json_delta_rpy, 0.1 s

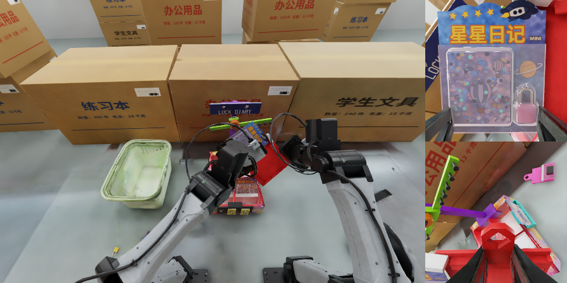R 323 -175 345, 73 10 -68, -45 -68 -58, 26. L 323 -16 354, 87 -32 -37, -49 -59 -64, 79. Camera -71 69 822, 68 1 -73, -1 -100 -2

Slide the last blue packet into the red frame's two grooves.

{"right": {"grip": 0.14}, "left": {"position": {"x": -0.5, "y": -1.7, "z": -0.9}, "rotation": {"roll": -0.2, "pitch": 0.2, "yaw": 0.0}, "grip": 0.68}}
